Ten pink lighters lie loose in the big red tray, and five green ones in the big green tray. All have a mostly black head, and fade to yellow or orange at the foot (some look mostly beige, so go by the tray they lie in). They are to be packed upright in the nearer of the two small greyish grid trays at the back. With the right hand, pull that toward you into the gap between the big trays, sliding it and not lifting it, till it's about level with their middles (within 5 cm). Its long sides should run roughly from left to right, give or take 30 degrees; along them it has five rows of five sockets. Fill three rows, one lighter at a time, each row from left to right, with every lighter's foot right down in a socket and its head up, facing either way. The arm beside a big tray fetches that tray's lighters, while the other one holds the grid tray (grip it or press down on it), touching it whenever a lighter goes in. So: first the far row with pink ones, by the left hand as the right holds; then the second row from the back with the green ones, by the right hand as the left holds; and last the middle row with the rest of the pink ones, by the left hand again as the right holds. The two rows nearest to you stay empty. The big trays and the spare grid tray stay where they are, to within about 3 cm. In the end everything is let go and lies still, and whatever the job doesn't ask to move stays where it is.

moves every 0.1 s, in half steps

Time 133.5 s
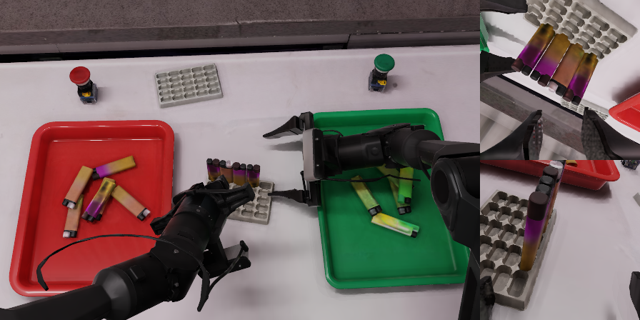C565 R514709345412546507495476597100 L492686327520566573413546482030

R506510498 L452508493482476459500
R506510498 L450510493480474459500
R506510498 L450512493480474461500
R506510498 L450514493480474461500
R506510498 L450516491480472461500
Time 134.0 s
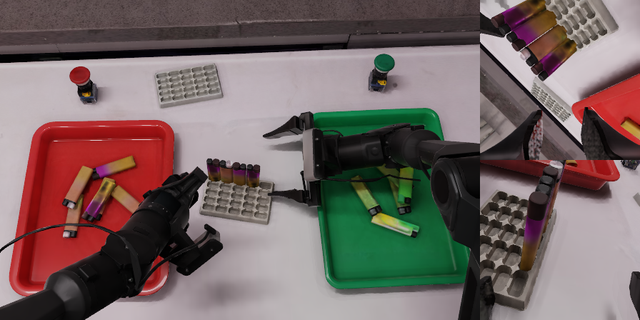C565 R514709345412546507495476597100 L480685327522567571434564460030

R506510498 L450518491480472461500
R506510498 L452518491480470463500
R506510498 L452520491480470463500
R506510498 L452520491480468463500
R506510498 L452522491480468461500
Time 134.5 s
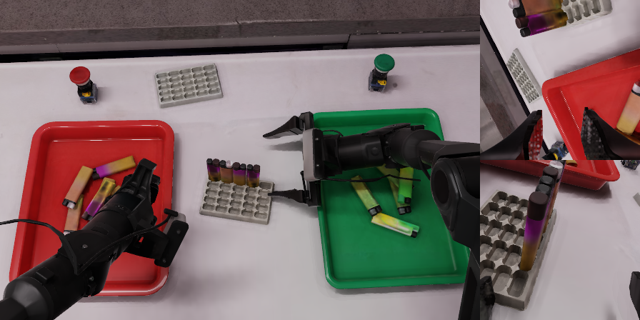C565 R514709345412546507495476597100 L468686327521568570459571443030

R506510498 L454522492480468463500
R506510498 L456524492480468463500
R506510498 L458524492480468463500
R506510498 L458526492480466461500
R506510498 L460526490480466459500
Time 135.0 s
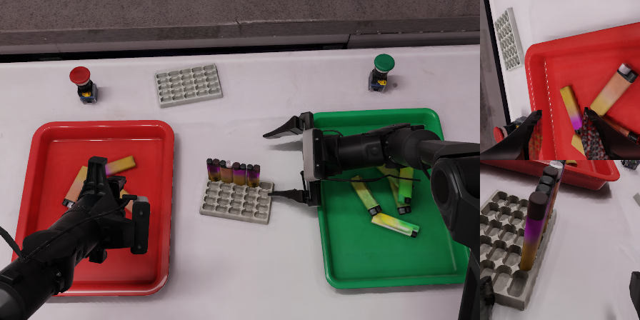C565 R514709345412546507495476597100 L455687327518570570493571430030

R506510498 L462526490480464457500
R506510498 L464526492480464457500
R506510498 L468524492480466455500
R506510498 L470524492482466455500
R506510498 L472524493482468457500
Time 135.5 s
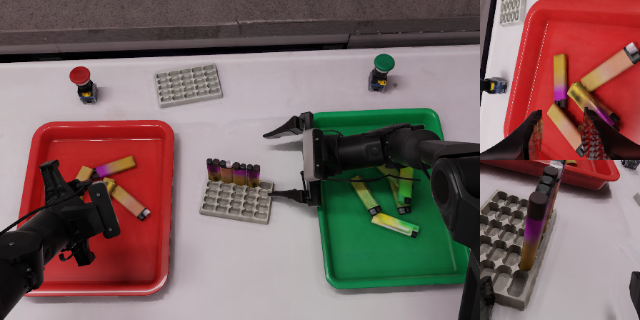C565 R514709345412546507495476597100 L443690326514571569528564428030

R506510498 L474526493482468457500
R506510498 L476526495482466455500
R506510498 L478528493482468455500
R506510498 L480530493480466455500
R506510498 L482534493481468453500
